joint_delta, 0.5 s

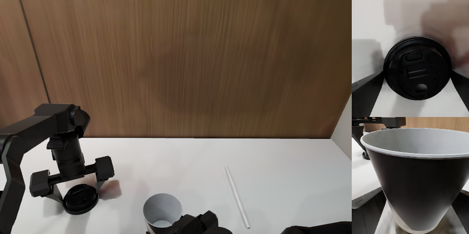R joints 38 122 33 76 0 0, 365 30 33, 77 59 -23, 61 -80 -1, 70. L joints 0 137 118 -71 0 -21, 466 250 24, 1 0 -100, 35 -94 0, 83. Camera 35 30 541, 84 -5 -53, -3 -100 4

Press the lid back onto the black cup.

R500500500500500500499 L500502498503500500486
